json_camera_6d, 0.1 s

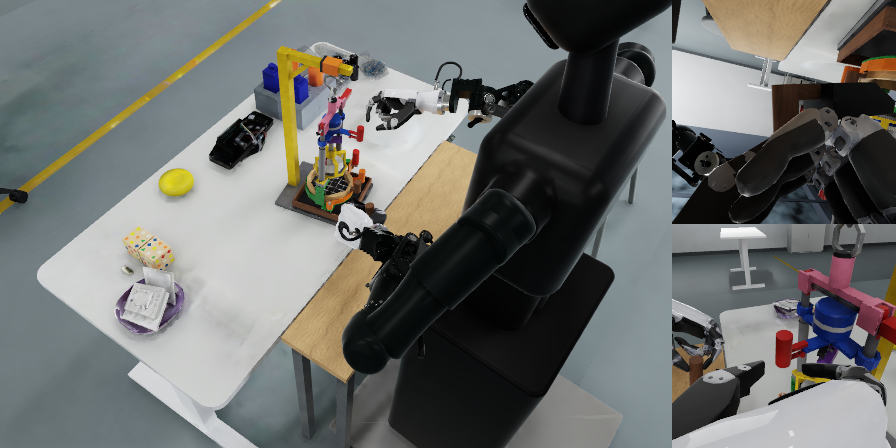R 86 -233 1309, -79 59 -19, -59 -63 50, 29, tips -15 119 192, -16 175 200, -26 128 150, -48 134 143, -69 139 137. L 81 -35 1280, 47 -51 72, -88 -21 42, 19, tips 57 137 190, 60 179 201, 60 135 146, 80 139 136, 101 145 128. Camera 1143, 0 -62 -78
{"right": {"position": [0.086, -0.233, 1.309], "rotation": [-0.173, -0.509, -0.843, -0.592, -0.630, 0.502], "gripper": 0.029, "thumb": [-0.015, 0.119, 0.192], "index": [-0.016, 0.175, 0.200], "middle": [-0.026, 0.128, 0.150], "ring": [-0.048, 0.134, 0.143], "little": [-0.069, 0.139, 0.137]}, "left": {"position": [0.081, -0.035, 1.280], "rotation": [0.065, 0.832, 0.550, -0.883, -0.209, 0.420], "gripper": 0.019, "thumb": [0.057, 0.137, 0.190], "index": [0.060, 0.179, 0.201], "middle": [0.060, 0.135, 0.146], "ring": [0.080, 0.139, 0.136], "little": [0.101, 0.145, 0.128]}}

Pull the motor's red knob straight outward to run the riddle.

{"right": {"position": [0.073, -0.227, 1.303], "rotation": [-0.168, -0.509, -0.844, -0.592, -0.632, 0.500], "gripper": 0.035, "thumb": [-0.015, 0.119, 0.192], "index": [-0.016, 0.175, 0.200], "middle": [-0.026, 0.128, 0.150], "ring": [-0.048, 0.134, 0.143], "little": [-0.069, 0.139, 0.137]}, "left": {"position": [0.081, -0.035, 1.280], "rotation": [0.063, 0.833, 0.550, -0.883, -0.210, 0.420], "gripper": 0.000, "thumb": [0.057, 0.136, 0.190], "index": [0.060, 0.178, 0.201], "middle": [0.060, 0.135, 0.146], "ring": [0.080, 0.139, 0.136], "little": [0.101, 0.145, 0.128]}}
